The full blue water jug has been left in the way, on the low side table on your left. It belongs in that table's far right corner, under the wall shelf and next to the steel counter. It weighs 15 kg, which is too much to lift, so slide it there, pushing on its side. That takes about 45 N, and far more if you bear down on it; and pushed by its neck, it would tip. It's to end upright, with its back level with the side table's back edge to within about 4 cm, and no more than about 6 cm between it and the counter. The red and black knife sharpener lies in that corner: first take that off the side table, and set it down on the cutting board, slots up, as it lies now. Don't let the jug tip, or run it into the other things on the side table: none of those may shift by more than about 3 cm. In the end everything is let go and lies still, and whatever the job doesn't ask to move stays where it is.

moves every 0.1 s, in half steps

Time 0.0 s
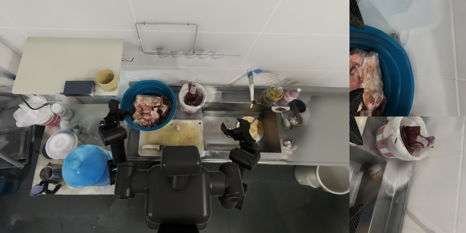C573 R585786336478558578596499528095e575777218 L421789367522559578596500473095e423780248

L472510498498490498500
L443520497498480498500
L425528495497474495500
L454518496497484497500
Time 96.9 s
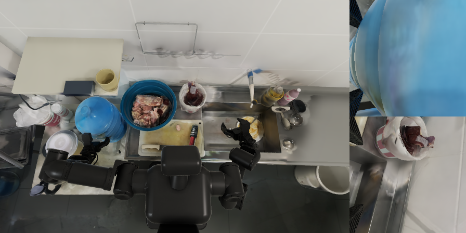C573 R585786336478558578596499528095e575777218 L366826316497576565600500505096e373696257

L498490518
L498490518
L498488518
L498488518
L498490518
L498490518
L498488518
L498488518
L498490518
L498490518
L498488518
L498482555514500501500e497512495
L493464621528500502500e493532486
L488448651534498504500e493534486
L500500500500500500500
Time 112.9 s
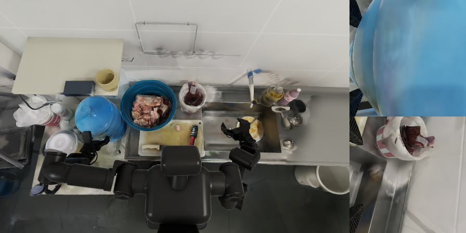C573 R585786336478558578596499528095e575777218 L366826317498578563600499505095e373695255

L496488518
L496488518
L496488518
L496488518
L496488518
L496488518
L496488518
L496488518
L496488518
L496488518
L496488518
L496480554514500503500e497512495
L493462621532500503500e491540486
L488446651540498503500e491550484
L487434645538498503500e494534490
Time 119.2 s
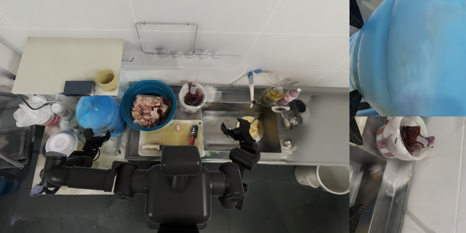C573 R585786336478558578596499528095e575777218 L366826327495571570600500507096e372701252

L496490509
L496490509
L496490509
L496492509
L496492509
L496492509
L498492510
L498492510
L496492509
L496492509
L498492510
L498492510
L496492509
L496494509
L496486544506500501500e498508500
L492466605516500502500e498522498
L500500500500500500500
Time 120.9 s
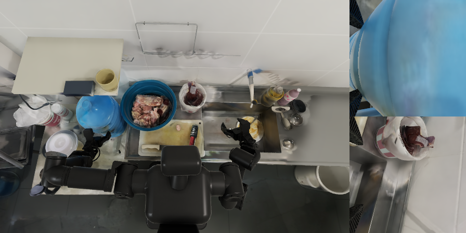C573 R585786336478558578596499528095e575777218 L366826325495572569600500507095e372701252

L500500500
L505500513
L505502497
L505502497
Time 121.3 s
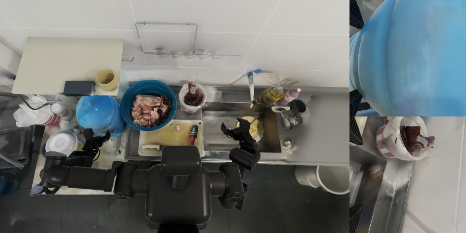C573 R585786336478558578596499528095e575777218 L366826327495571570600500507095e372701252

L505502497
L502500502e500500500
L497494514502500500500e500500500
L494490519e500500500
L494490517e500500500
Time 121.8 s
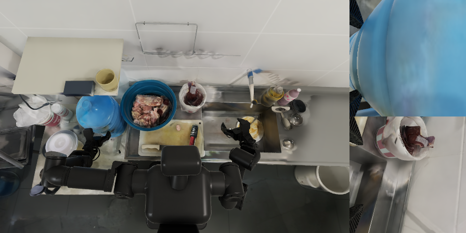C573 R585786336478558578596499528095e575777218 L367826327496572570600499507096e372701252

L494488515
L494488515
L494488515
L494488515
L493488515
L494488515
L494488515
L493488515
L494488515
L494488515
L494488515
L494488515
L494488515
L492480545510500502500e498508498
L488462598518500502500e498522498
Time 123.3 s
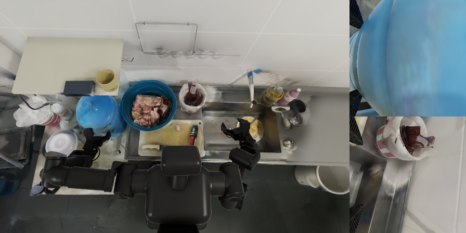C573 R585786336478558578596499528095e575777218 L367827327496572569600500506096e371701252

L484444632524498503500e498526498
L500500500500500500500
L500500500500500500500
L499492522506500499500
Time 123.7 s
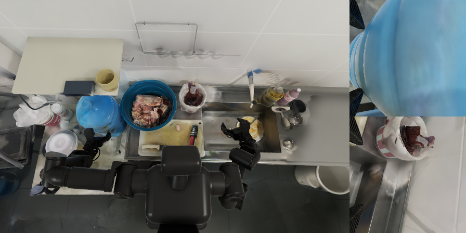C573 R585786336478558578596499528095e575777218 L367828326496573568600500506095e371701251

L501496513
hold
hold
L497494503e500496500
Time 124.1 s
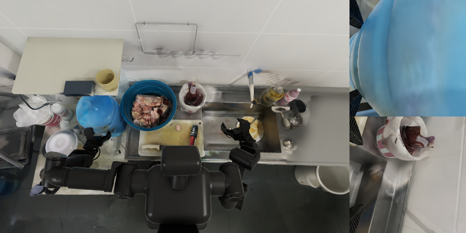C573 R585786336478558578596499528095e575777218 L367828327496573569600500506095e371702251

L495480513502498500500e502486502
L494474519e503484505
L494480517e501490504
L494484517
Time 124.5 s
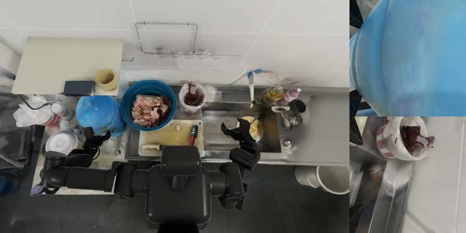C573 R585786336478558578596499528095e575777218 L367826327496573568600499507096e372700252

L494486517
L494486517
L494486517
L494486517
L494486517
L494488517
L494488517
L494486517
L494486517
L494488517
L494488517
L494486517
L494478546512498503500e498510498
L489460600522498503500e497526495
L500500500500500500500
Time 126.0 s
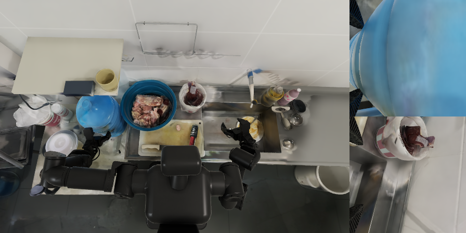C573 R585786336478558578596499528095e575777218 L367826325496574567600500507095e372700252

L500500500
L503494513
L501500494
L502504492
